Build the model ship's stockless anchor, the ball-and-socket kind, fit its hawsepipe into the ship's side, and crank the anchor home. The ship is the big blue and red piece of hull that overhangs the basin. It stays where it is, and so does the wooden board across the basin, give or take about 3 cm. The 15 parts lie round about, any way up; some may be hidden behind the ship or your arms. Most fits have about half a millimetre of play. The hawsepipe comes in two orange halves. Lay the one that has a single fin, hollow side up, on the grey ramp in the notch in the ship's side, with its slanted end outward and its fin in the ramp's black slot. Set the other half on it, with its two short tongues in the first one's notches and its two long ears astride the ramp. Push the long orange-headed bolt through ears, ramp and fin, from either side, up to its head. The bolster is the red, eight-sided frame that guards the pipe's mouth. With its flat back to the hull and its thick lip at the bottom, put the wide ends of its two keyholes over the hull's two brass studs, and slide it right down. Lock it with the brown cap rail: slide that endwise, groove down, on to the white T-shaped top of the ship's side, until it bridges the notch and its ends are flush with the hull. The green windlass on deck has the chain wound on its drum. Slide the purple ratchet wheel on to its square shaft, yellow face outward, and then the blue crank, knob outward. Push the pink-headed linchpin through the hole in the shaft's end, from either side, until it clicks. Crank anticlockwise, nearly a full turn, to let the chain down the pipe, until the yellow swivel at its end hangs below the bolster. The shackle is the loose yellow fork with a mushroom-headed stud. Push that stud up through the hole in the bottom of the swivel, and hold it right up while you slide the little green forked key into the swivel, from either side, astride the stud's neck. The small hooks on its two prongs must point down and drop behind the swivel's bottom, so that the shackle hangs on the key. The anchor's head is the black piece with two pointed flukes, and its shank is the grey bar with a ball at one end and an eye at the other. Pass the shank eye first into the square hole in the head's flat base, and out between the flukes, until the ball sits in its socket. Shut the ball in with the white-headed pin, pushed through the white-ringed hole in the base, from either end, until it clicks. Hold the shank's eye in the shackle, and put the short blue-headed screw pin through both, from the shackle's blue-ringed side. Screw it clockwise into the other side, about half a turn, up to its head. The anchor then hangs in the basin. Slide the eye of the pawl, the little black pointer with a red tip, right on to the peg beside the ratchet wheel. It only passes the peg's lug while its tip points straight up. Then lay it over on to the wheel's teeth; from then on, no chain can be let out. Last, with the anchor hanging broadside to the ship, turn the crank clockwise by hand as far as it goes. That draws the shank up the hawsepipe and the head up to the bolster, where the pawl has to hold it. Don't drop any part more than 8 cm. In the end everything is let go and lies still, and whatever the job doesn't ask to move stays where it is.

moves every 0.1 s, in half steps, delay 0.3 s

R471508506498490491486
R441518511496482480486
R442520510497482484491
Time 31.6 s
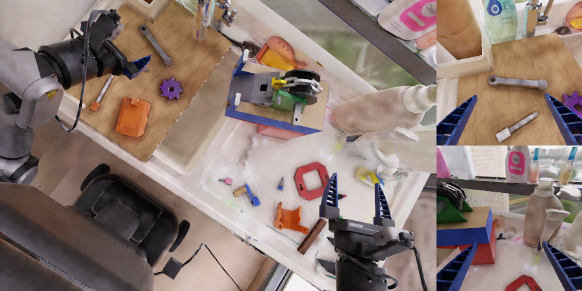C580 R599630247521526594598501478102e533639149 L471667336555560558571503430102e398662254

R441520511494482484500
R435520513495478478500
R447518511497482484500
R448518510495484485500
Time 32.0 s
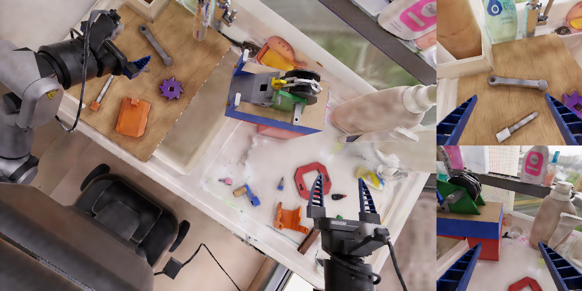C580 R591632248515525596599491487089e530640148 L471667336555560558571503430102e398662254

R436518515492478478500
R451516510494482484500
R452514512497482484500
R438518516495478478500
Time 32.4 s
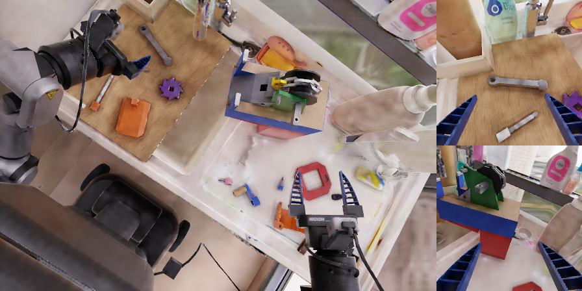C580 R578636251504528596597475503088e527642148 L471667336555560558571503430102e398662254

R451512513495484485500
R452512512497482484500
R441516517496476477500
R454512513497482487500e504490489
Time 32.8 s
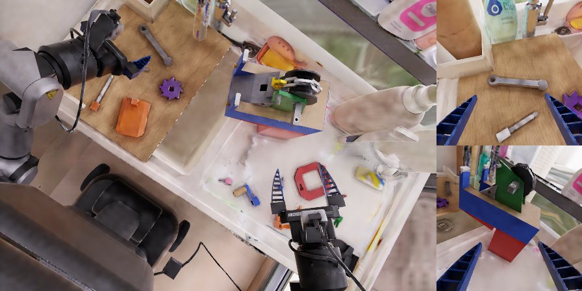C580 R568639254496531595591463517088e526643148 L471667336555560558571503430102e398662254

R454510513497482484500e509488489
R442514518495476475500
R429514524496470474500
R429514524496470474500
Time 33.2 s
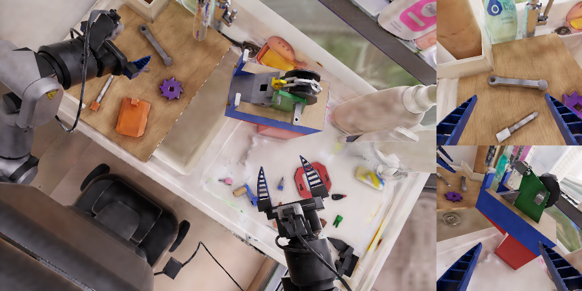C580 R558641256487534593583452529088e526642147 L471667336555560558571503430102e398662254

R430514523496470474500
R429514524497470471500
R431514524497470471500e531484508
R430514523498470473500e538480510
